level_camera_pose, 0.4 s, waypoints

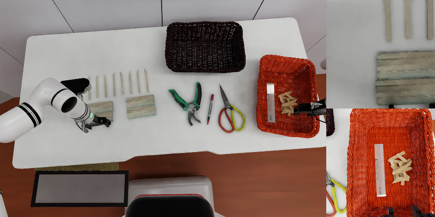R 433 693 189, 1 100 9, 99 0 -10, 35. L -266 839 181, 0 100 0, 99 0 13, 61. Camera 853, -2 96 28, 100 2 0
R608673297501600509599500490035 L434710295500600500599500513061

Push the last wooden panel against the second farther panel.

R608673297501600509599500490034 L434707295500600500599500513062
